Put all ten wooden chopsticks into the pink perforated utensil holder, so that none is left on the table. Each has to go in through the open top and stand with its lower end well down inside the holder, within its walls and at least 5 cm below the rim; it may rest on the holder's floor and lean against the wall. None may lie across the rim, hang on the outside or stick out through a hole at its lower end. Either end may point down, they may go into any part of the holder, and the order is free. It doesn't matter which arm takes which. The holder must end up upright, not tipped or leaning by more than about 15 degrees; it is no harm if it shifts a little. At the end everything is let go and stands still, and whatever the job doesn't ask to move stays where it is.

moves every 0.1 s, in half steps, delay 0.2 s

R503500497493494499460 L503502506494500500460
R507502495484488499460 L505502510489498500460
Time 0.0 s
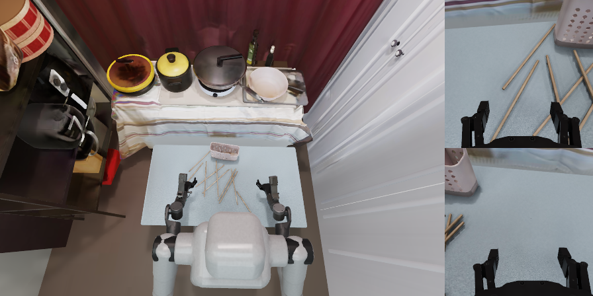C567 R570814327491560580599498512073e579761195 L453812329510559580599501486072e442761197

R518496498474480495460 L514494524483496501460
R524496495466474493478 L521492527477496501478
R529486492464470489490 L527478533473496502490e510542586
R530484482461466486500 L530470533469496501500e521542604
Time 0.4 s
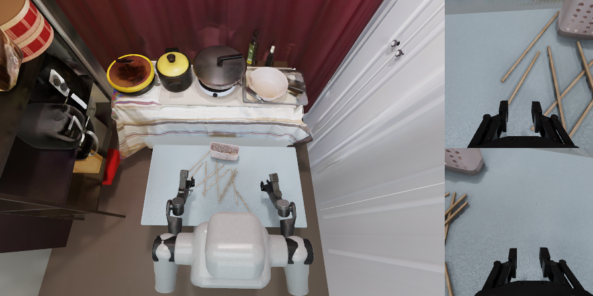C567 R571816324483573566597500524024e588761201 L455814330508569572599500488024e443765203

R528474469460464482500 L533456520472496501500
R518482481477480487500 L523462519484496499500
R515478478480480487500 L518466498471498508500e375484621
R512472449467474480500 L528450485462496509500e374472645
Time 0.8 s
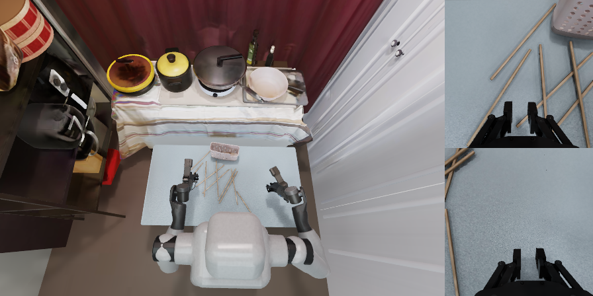C567 R577813318480590539589501545019e612755217 L461809335507581559600497492018e441771221

R534460428458466469500e656274647 L533436470455494510500e221302773
R540472433463476472500e608312613 L518452462458496513500e245300749
R557474433471486470500e570338584 L473480426449488523500e277266732
R550474446478490474500e536376558 L431502406445478531500e327254699
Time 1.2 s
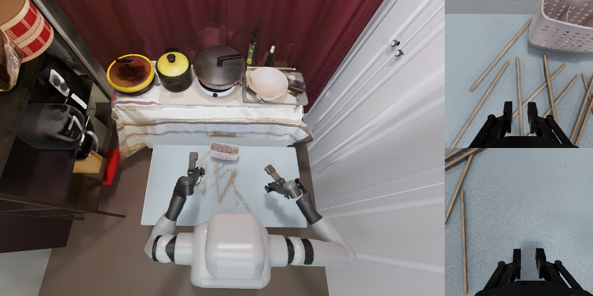C567 R573808314479595524581503558019e629737232 L474798341515580558599489489018e423765239

R522482476491492486500 L402514420453474533500e385302633
R506492497 L395512452472476531500e435370565
R501500499 L446496499496492516500
hold
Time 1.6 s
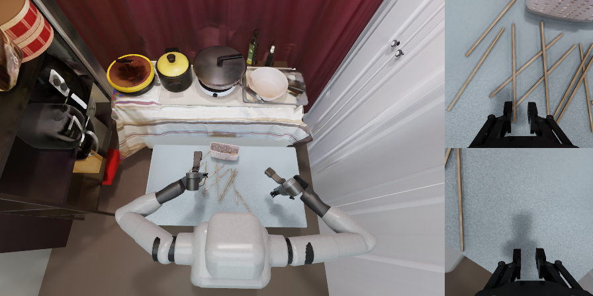C567 R580804305491599511577500563019e638716243 L472797330505592538600496497018e400739266

hold
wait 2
R484512499500502500500 L502514515501510499500
R467524500500506500500 L503530532503518500500
R435548494497508503500 L498556558503526503500
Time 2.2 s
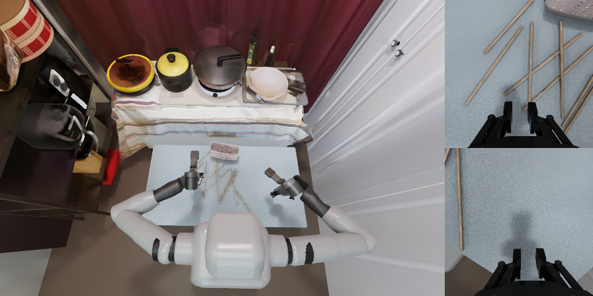C567 R580804306492599511578499563019e637718244 L469797331502593537600500496018e398734268

R416562496499508501500 L507574578503536500500e519508523
R402572491496506502500e453580557 L503586588503538500500
R396578491493506499500e442576566 L502592595503538500500
R401578498493506496500 L502596595500538500500
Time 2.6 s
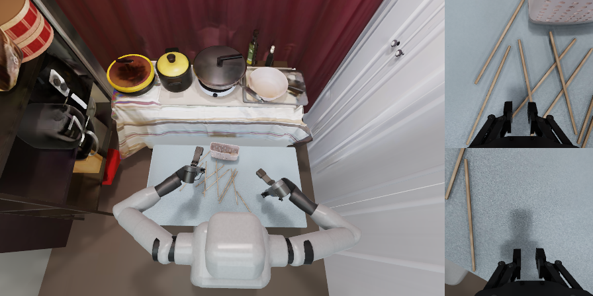C567 R566814306492599512581499558019e631731250 L471809344512591539596500473018e400735272

R399576497493504496500 L502596595501538501500
R411574496493504496500 L502590589503536500500
R416574493491504498500e427540555 L502586581503534500500
R445560495494504497500e448516550 L497566560501524501500
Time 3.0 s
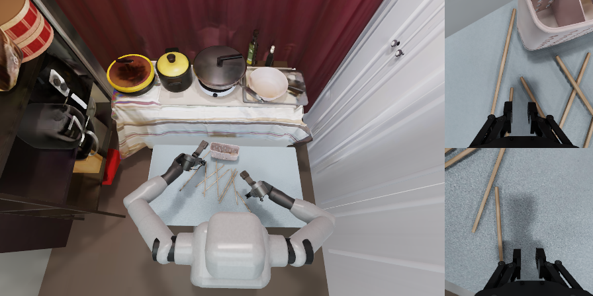C567 R546830306495600508584499555019e617746262 L473828364525590535583499445018e410737282

R469542501497502497500 L494548538500516503500
R489522500 L496524519501508501500e532514510
R496506499 L497508506e510510498
R500502500
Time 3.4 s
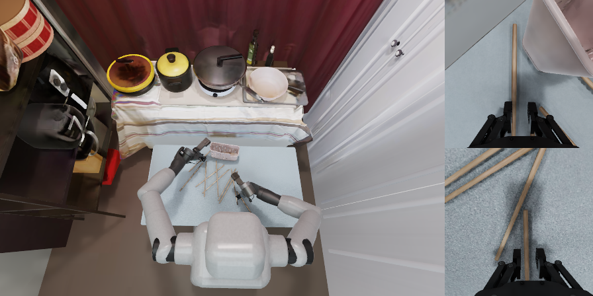C567 R536840305497600505585500553019e607751269 L473840374530590532573500431018e423738291

hold
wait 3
R497506500499498499500 L501504501
R499512501 L502508504
R499510501 L500508503500498500500
